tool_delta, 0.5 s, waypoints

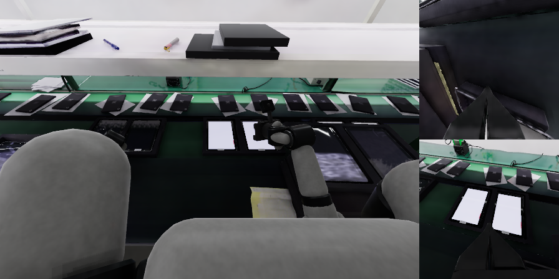R 200 446 494, -19 58 79, 97 0 24, 0. L -467 616 375, -45 89 -1, 89 45 1, 0. Base. Camera 638, 0 72 69, 100 -1 0

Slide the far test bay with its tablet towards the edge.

R500500500500500500500 L501499499500500500500 B475500500
